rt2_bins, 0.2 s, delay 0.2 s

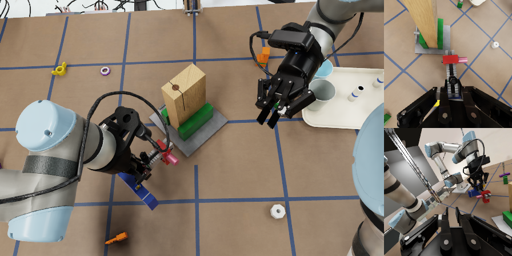R 431 -161 260, -80 55 -22, 59 66 -46, 22. L 372 122 147, 8 -28 -96, -72 -68 14, 27. Camera 170 -22 809, 41 3 -91, -2 -100 -4

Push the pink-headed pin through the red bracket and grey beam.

0 127 141 122 185 83 126 190 129 131 122 130 127 126 255
